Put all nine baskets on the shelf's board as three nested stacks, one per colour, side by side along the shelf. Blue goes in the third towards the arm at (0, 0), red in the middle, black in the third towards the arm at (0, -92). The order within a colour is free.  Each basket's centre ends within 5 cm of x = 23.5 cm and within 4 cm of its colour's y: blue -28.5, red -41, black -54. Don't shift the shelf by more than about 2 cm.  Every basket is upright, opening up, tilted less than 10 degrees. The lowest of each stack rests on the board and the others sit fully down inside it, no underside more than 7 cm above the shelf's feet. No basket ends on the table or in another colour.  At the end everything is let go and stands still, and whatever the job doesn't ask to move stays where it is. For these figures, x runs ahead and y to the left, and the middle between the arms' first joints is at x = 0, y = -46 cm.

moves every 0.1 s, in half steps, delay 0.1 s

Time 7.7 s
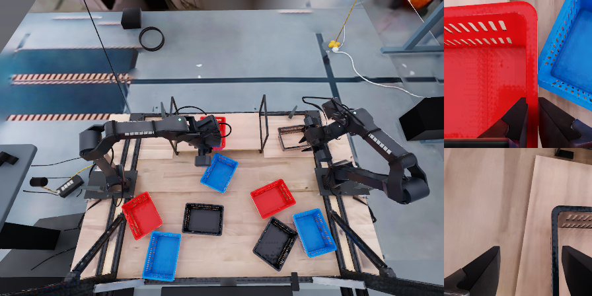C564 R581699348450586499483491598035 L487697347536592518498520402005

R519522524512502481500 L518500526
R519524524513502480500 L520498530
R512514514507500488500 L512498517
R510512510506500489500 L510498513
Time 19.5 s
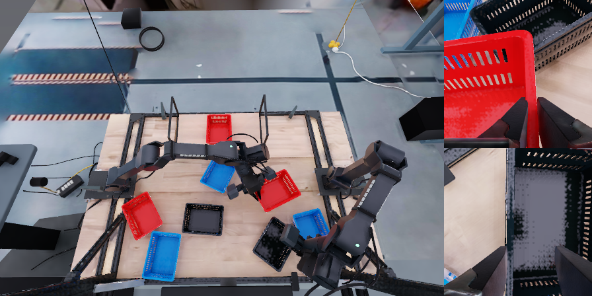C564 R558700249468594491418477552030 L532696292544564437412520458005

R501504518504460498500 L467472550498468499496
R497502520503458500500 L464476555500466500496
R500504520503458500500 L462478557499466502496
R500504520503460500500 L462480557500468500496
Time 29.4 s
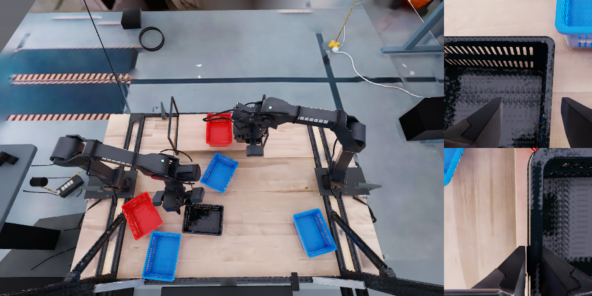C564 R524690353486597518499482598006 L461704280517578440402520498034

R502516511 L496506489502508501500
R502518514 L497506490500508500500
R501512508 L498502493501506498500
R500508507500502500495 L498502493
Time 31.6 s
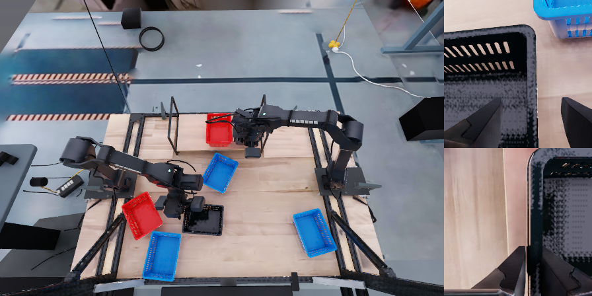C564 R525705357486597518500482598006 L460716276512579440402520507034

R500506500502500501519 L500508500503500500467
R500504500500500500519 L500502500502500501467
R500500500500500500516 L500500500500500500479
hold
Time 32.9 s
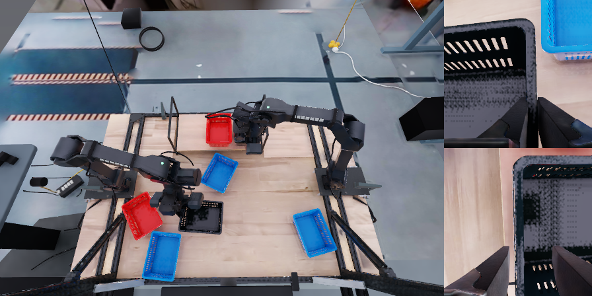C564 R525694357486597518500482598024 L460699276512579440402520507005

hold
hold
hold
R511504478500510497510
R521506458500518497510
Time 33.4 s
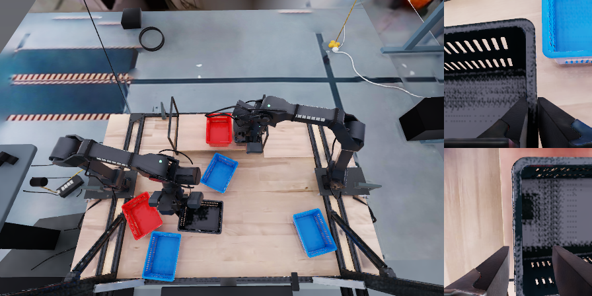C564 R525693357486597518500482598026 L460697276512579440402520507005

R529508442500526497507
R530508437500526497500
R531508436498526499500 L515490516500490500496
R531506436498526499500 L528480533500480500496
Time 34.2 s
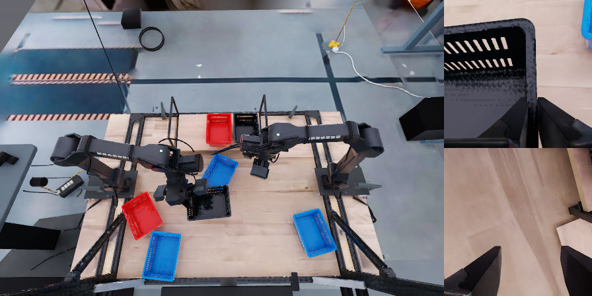C564 R537695333497598521533481593034 L468692285523579444403521489005

R532508434500524497500 L543478552500470500496
R532508434498524496500 L546480552500470500496
R534508435498524496500 L546482555500470500496
R532508434497524498500 L545482554500470500496
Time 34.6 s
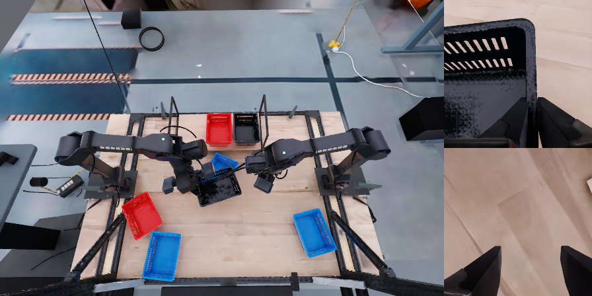C564 R543696320502598521548480586034 L477688296535579450407520468005

R534508435497524498500 L545484554500470500496
R532508434497524498500 L545484554500470500496
R532506434497524498500 L546486555500470500496
R532508434497526498500 L545486554500470500496
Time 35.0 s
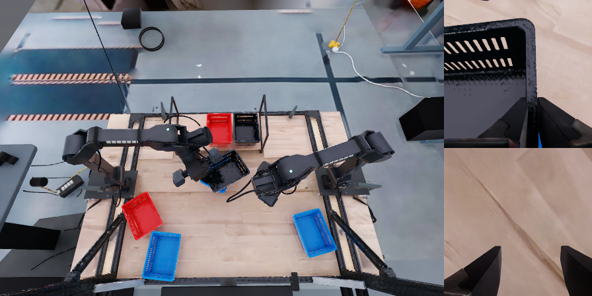C564 R550698307506598520561481577034 L486685307544579458416521450005

R534508435498526496500 L545488554500470500496
R534510435498526496500 L546488555500470500496
R535508434497524498500 L546490555500470500496
R533510432495524496500 L546492555500470500496
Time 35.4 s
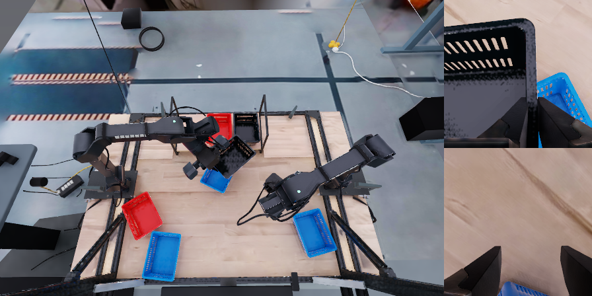C564 R556699294511598517573480565034 L495683318552580469428521434005

R532510434496526495500 L546494555500470500496
R532512434498528496500 L546494555498470499496
R532510434497528498500 L545496556498468499496
R532512434497528498500 L545494556500468500496
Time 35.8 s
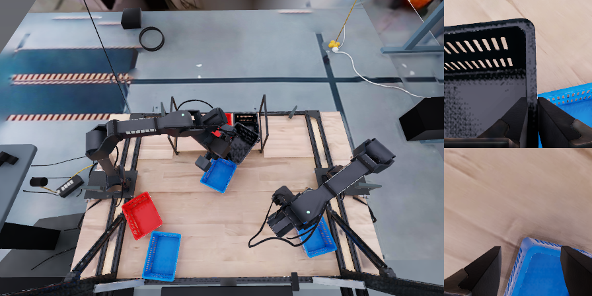C564 R563701281516598514584479551034 L505682329557580480443521420005

R531512436497528498500 L545496556500468500496
R531512436495528496500 L545498556500466500496
R529514439495528496500 L545502556500466500496
R526514445497526498500 L545502554500466500496
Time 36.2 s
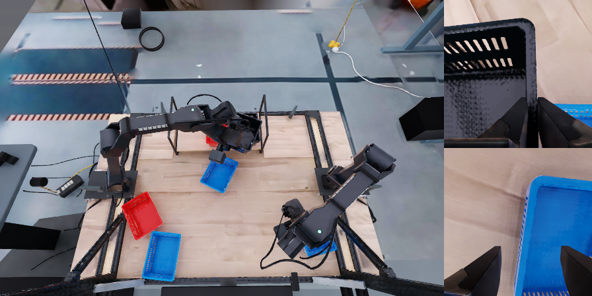C564 R569704268519598508592479534034 L514682340560580494463521409005

R514508468498516499500 L526502532498480499496
R506502485498508499500 L523502530498480499496
R503500492 L526504532500478500496
R504502491500504500500 L528502533500478500496
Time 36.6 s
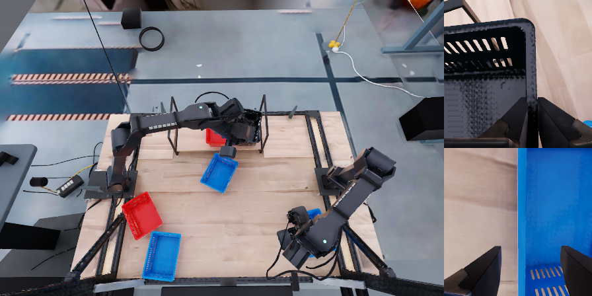C564 R572706262520598505595479525034 L521683349560580505481521404005

R502502494 L516502519500486500496
L512504514500490500496
L514504515500488500496
L514504518500488500496
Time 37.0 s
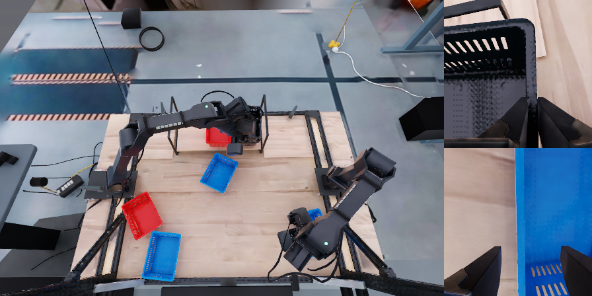C564 R572706261520598505595479523034 L524683352559580510489521403005

L509502514500490500496
L507502510500492500496
L508502509500492500496
L507500508500494500496
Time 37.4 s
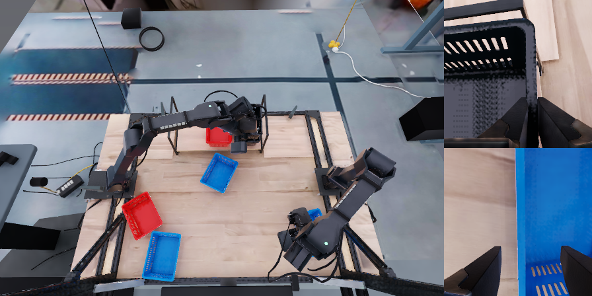C564 R572706261520598505595479523034 L526684355558580515496521402005

L505502506500494500496
L505502506
L507502508500496500496
L505500504
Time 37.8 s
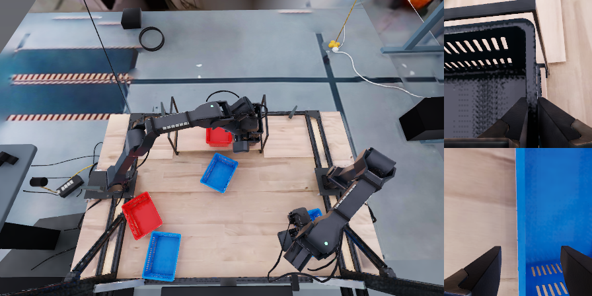C564 R572706261520598505595479523034 L527685356558580516499521402005

hold
hold
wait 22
R502514501 L499514502
R503528500 L500528500497498500496
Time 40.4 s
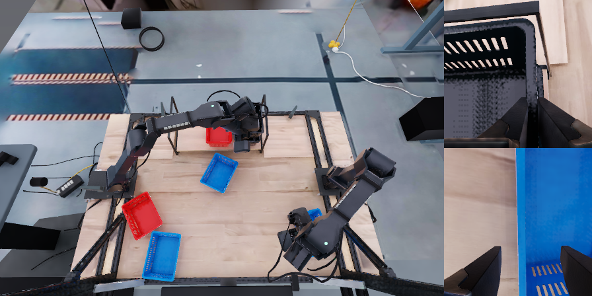C564 R572706261520598505595479523034 L527685356558580517500521402005

R503538502 L502546501
R503540500 L503554500
R500534500 L502554501
R500530500 L501544498
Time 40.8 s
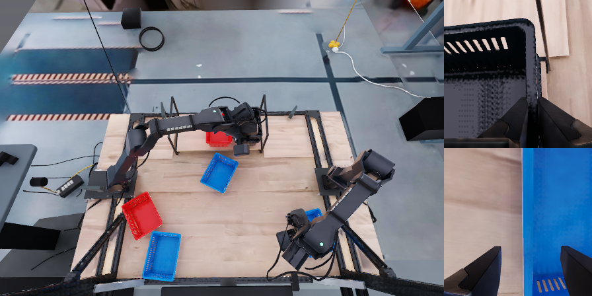C564 R572713261520598505595479523034 L527694357557580517501520402005

R500520500 L500528500
R502514501 L500520500
R502506501498500499467 L499508502500502500520
R502504501500500500467 L499504502500502500520
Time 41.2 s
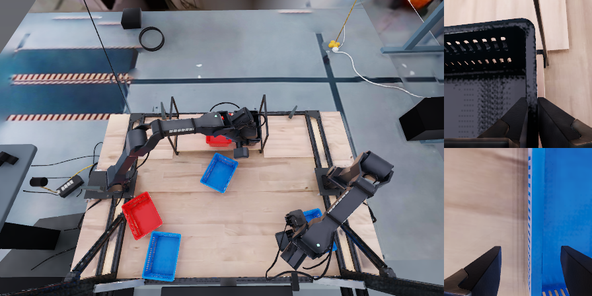C564 R572717261520598505595479523028 L527699356557580517501520402007

R500500500500500500478 L500500500500500500516
hold
hold
hold
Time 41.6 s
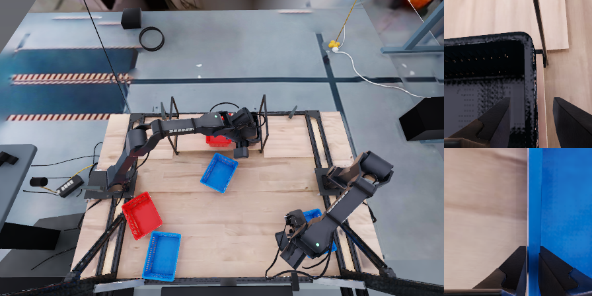C564 R572717261520598505595479523005 L527699356557580516500520402024

hold
R502466501 L499478502
R503432502 L499456502
R503400502 L498438499
R503390502 L498432499
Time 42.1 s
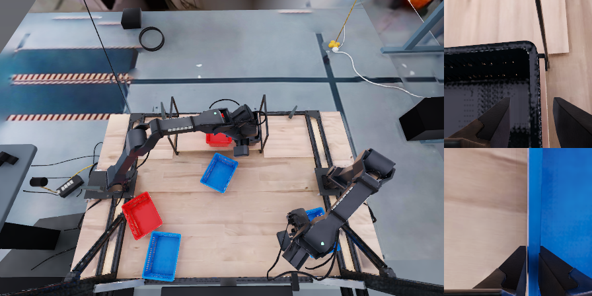C564 R572708261520598505595479523005 L527694357557580516500520402024

R502430501 L498458499
R500476500 L498486499
hold
hold
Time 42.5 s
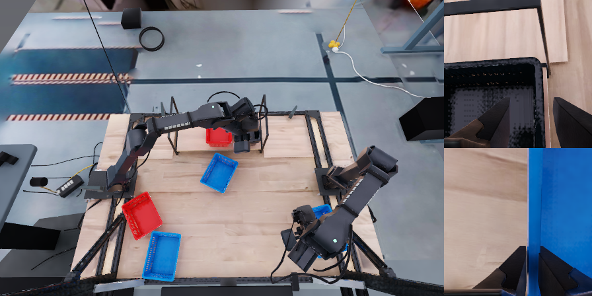C564 R572697261520598505595479523005 L527686357558580516500520402024

hold
hold
R492500507500488500496 L487506480500500503510
R482500517500480500496 L476508462500500503510
R475498524500472503496 L465508446501500506506
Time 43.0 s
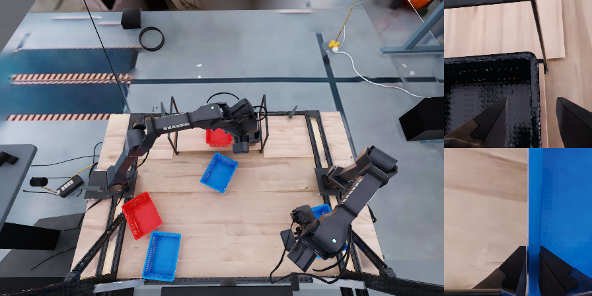C564 R571697262520598505594479527005 L526687354556581516500520402031

R474500525500468503496 L463506442
R471500526502468501496 L460506440499500504500
R470500527502468501496 L460508440499500504500
R468498529502468501496 L460508440499502504500
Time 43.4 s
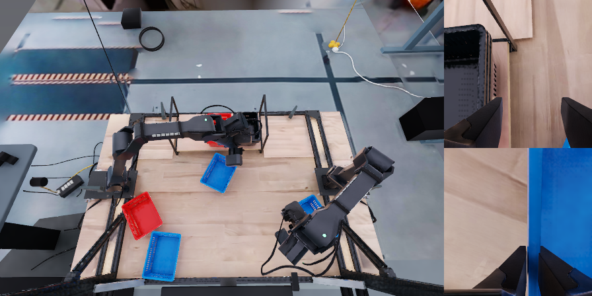C564 R566697267518598509586479546005 L518688343554583516499520402034

R468500529500468503496 L460508440501502506500
R468500529502468501496 L460506440
R467500528502468501496 L461506438499500504500
R468498529502468501496 L460508440
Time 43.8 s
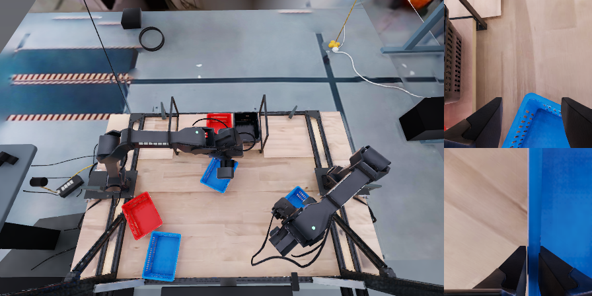C564 R560697273515598513574480564005 L510690331552584516497520402034

R468500529502466501496 L460506440499500504500
R466498529500466503496 L459508442501500506500
R466498529502468501496 L460506440
R466498529502468501496 L460508440499500504500
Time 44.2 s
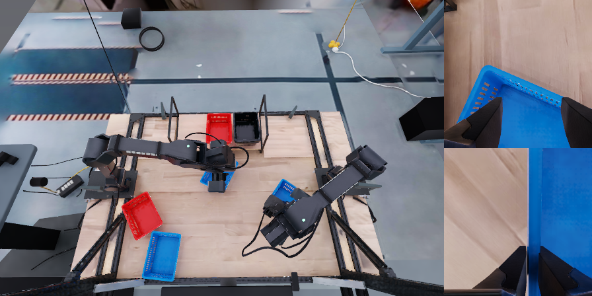C564 R554696278512598517558479579005 L502691319549586516497520402034

R466500529502468501496 L460506440499500504500
R464500531500468503496 L460506440499500504500
R466498529500466503496 L460508440499500504500
R466498529502466501496 L460508440501500506500
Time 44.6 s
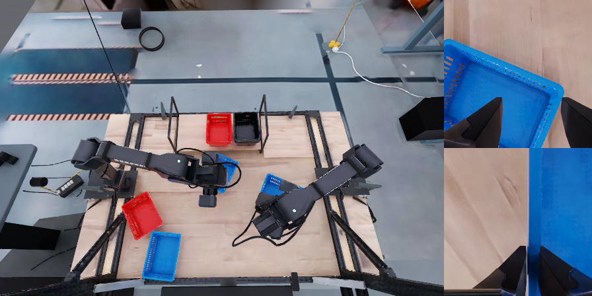C564 R547696284508598519539480590005 L494692307546587516496520402034

R466498529502468501496 L460508440
R464500531502468501496 L460506440499500504500
R464500531502468501496 L459508442
R464498531502468501496 L460506440499502504500
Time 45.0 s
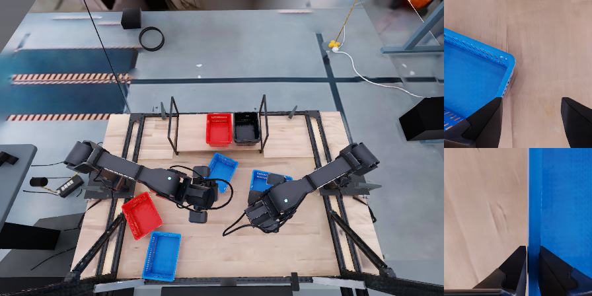C564 R540696290504598520518480596005 L486693294544589516495520402034

R466498529502468501496 L460508440501502506500
R464498528502468501496 L459508439
R466498529503466502496 L460508440500500503500
R466498529503466502496 L459508442499500504500
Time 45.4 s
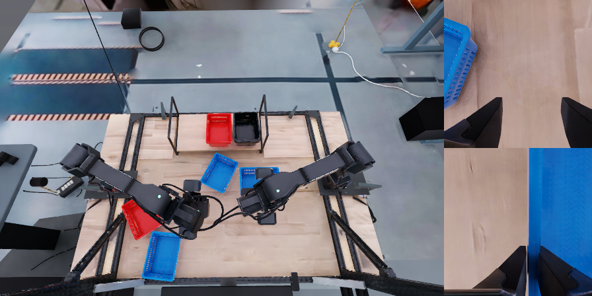C564 R532696297498598520494480598005 L477695281541590516494520402034

R466498529502468501496 L460506440
R466500529502468501496 L460508440499500504500
R468500529502468501496 L460510440
R467498528502468501496 L460508440501500506500
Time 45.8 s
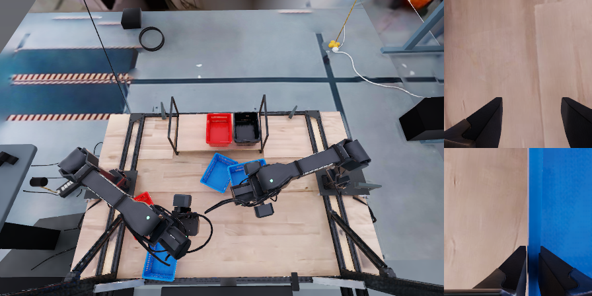C564 R527696302494598520475479595005 L469696270539591516493520402034

R468498526502466501496 L460508440
R468498526502468501496 L460510440499500504500
R471500526503468500496 L462510441499500504500
R471500526502468501496 L460510440501500506500
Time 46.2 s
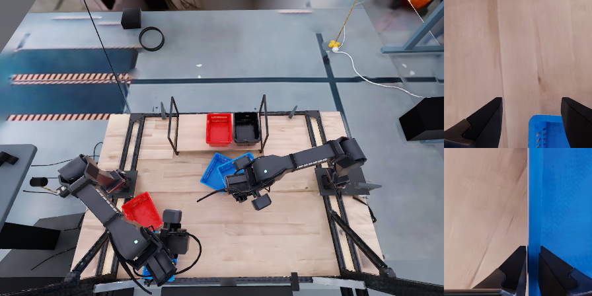C564 R520696307490598518455479587005 L461698259536592516492520402034

R471500526502468501496 L460510440501500506500
R469500524502466501496 L460512440499500504500
R472500524502468501496 L460512440499502504500
R473500522502468501496 L460512440499502504500
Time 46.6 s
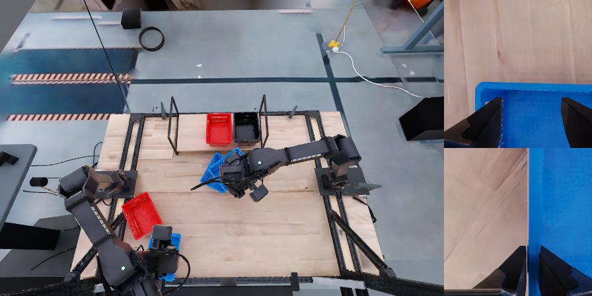C564 R515696312486598516436479574005 L453701247533593517491521403034

R473500522503468500496 L460512440501500506500
R476500519503470500496 L464512445501500506500
R481500516502474501496 L469510454
R485500514500480500496 L475510466499500504500
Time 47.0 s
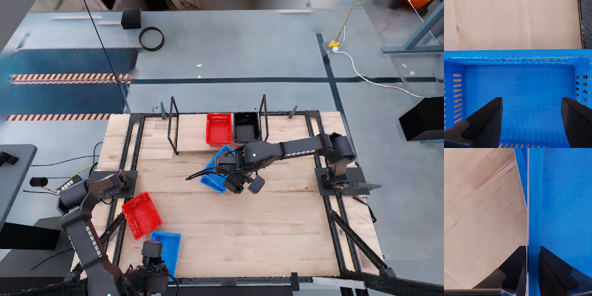C564 R510697316483598513422479559005 L446703236530594517490521403034

R491500506500488500496 L486506479
R492500507500490500496 L489504484
R494500505500490500496 L489504482
R494500505502490501496 L487504480
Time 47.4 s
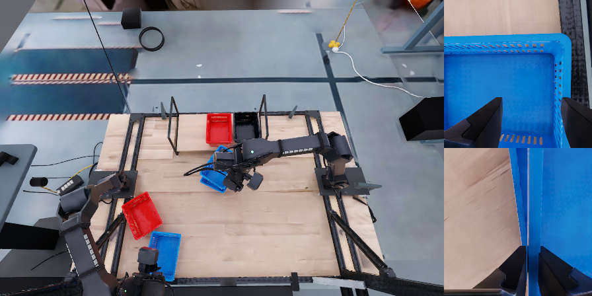C564 R508697318482598511417479552005 L443705231528594517490520403034

R494500505502492501496 L491504486500500503500
R496502502500492500496 L493504490
R495500504 L494502491
R498502503500496500496 L493502492
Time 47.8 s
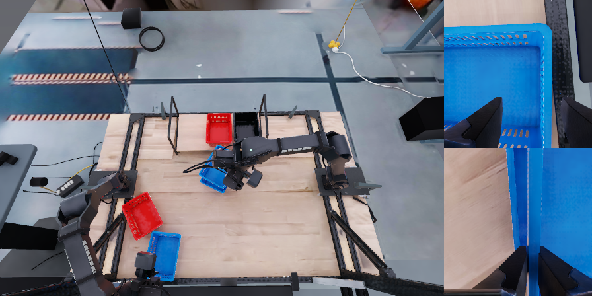C564 R507697319481598510415479548005 L441706228527595517490520403034

R498500503 L494500491
R496500502500494500496 L494502491
R496500502 L493502492
L495502496
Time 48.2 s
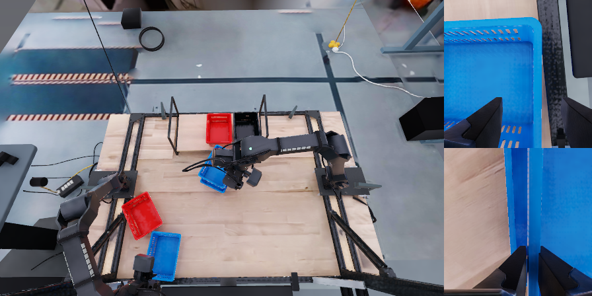C564 R506697319481598509413479545005 L440706226527595517490520403034

hold
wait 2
R499512502 L503514502
R499524502 L505528504
R497540500 L503536502
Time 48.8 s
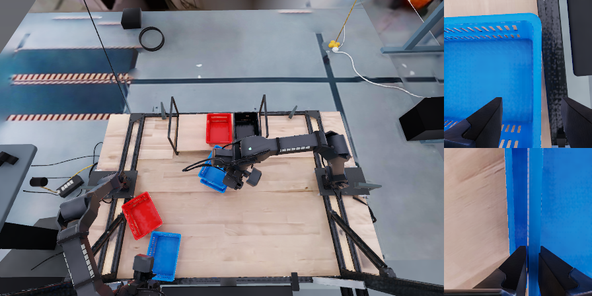C564 R506698319481598509413479545005 L440708227527595517490521403034

R497552500 L501540498
R498552499 L501536498
R498544499 L501530498
R498530499 L500520500
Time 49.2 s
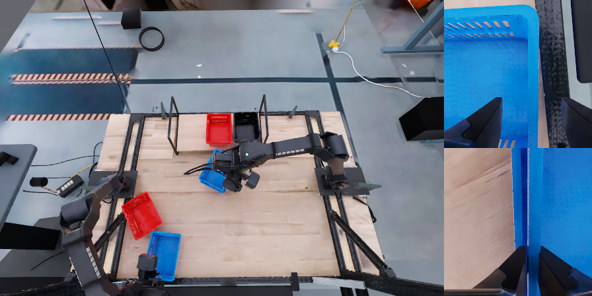C564 R506708319481598509413479545005 L440715227527595517490520403034

R498520499 L500514500
R500510500500498500520 L500506500502500501467
R500502500500498500520 L500502500502500501467
R500500500500500500516 L498500499500500500479
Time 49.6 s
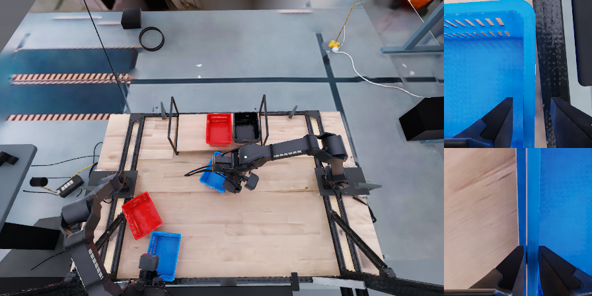C564 R506711320481598509413479544022 L440718227527595518490521403005

hold
hold
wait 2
R502478501 L500464500
R503458500 L499430502
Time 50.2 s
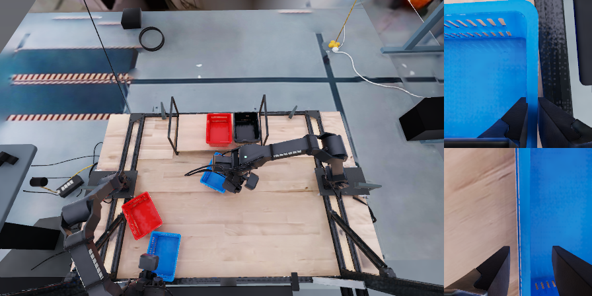C564 R506710320481598509413479544023 L440716226527595517490520403005

R503438500 L499398502
R503432500 L500390503
R502456501 L500430503
R500484500 L499476502
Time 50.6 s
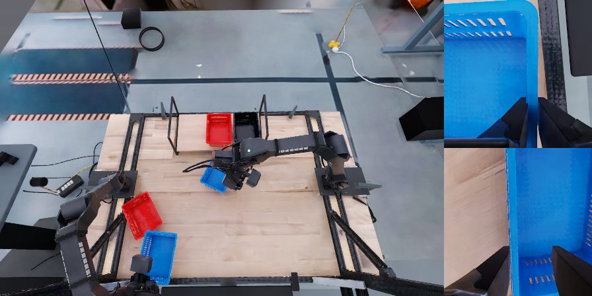C564 R506699320481598509413479544023 L440699227527595517490521403005

hold
hold
hold
hold
R497500498497506500511 L503498522
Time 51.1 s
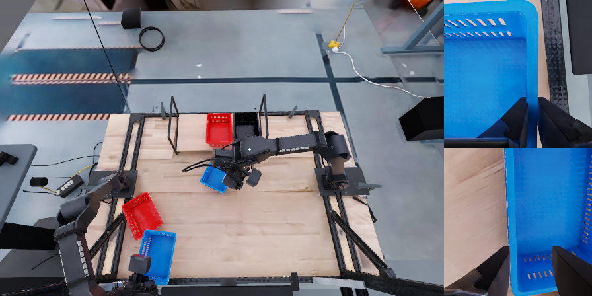C564 R506699320481598509413479544023 L440698227527595518490521403005

R494502495493512502511 L508496546
R491502496489518504507 L513494562
R489502494488520506500 L513492565
R489502494488522509500 L514488568502500501496
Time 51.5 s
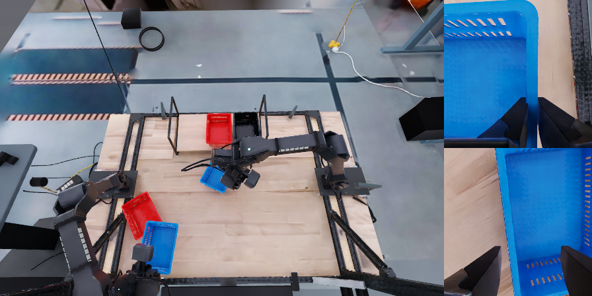C564 R504699319479598506419479555034 L442696237527595517490521403005

R489502494488522509500 L513486570
R488502493490520507500 L514484568
R488502493490520507500 L514486568
R489502494488520509500 L514486568500498500496
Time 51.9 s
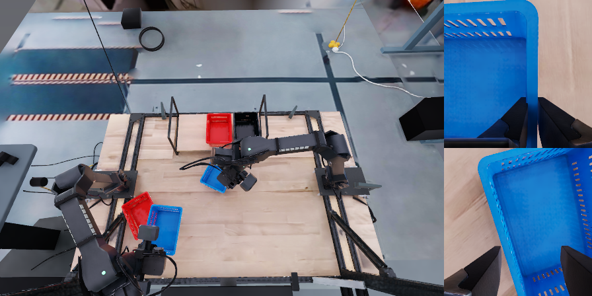C564 R502699317474597503428479566034 L444694249526595518490521403005

R489502494488520509500 L514484568
R488502493490520510500 L517482568
R488502493491522508500 L515482566502498501496
R489504492491522508500 L514482568
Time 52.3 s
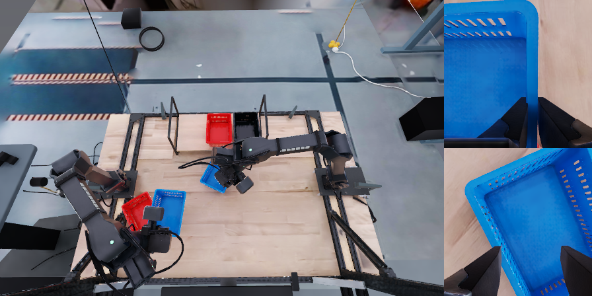C564 R500700316468595501440479577034 L448690263526595518491521403005

R488500493490522510500 L514482568
R488502493492520511500 L514484568
R488500493492520511500 L514484568
R489502494494522511500 L514484568
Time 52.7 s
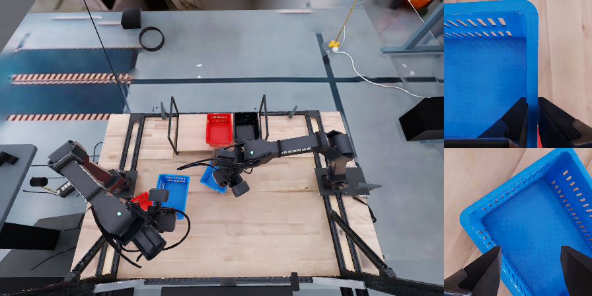C564 R497700315462592500453480586034 L451687276525595518492521403005

R488502496494522511500 L514484568500498500496
R488504493494520511500 L514486568
R488504496494520511500 L513486570
R486502495493522512500 L513488570503498500496
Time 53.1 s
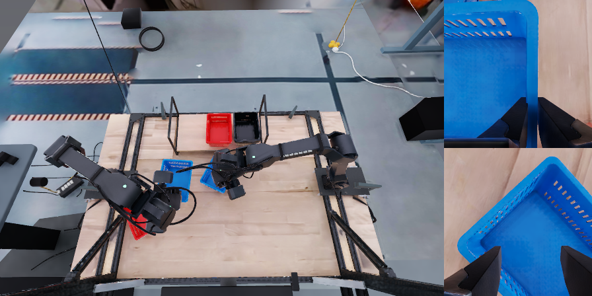C564 R495701314455589503468480593034 L454684290525595518493520402005

R488502496496522512500 L513488570
R489502494496522512500 L513488570
R489502494496522512500 L511488571
R489504494496522512500 L510490570500498500496
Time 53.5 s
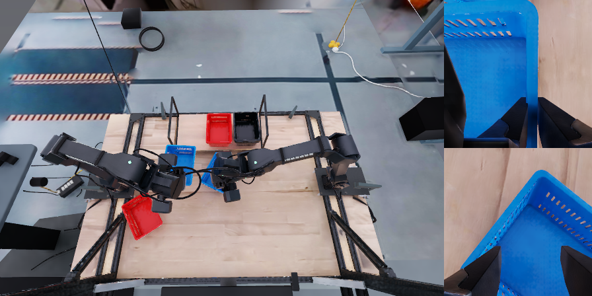C564 R492701312448585509486481597034 L456681306525595519494521402005

R488504496498522513500 L510492570
R488504496498520513500 L511494571
R488504496499520512500 L511494568500498500496
R489504494499522512500 L510494570
